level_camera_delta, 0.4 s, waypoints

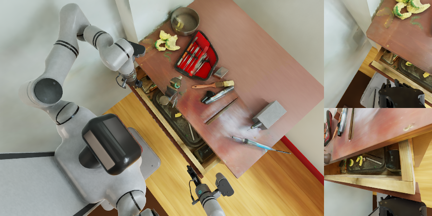R 130 921 -89, -22 83 52, 53 54 -65, 0. L -130 811 282, -3 100 4, 94 4 -33, 20. Camera 842, 0 98 21, 100 0 0

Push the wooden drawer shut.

R538496528500501497500 L500500500500500500501
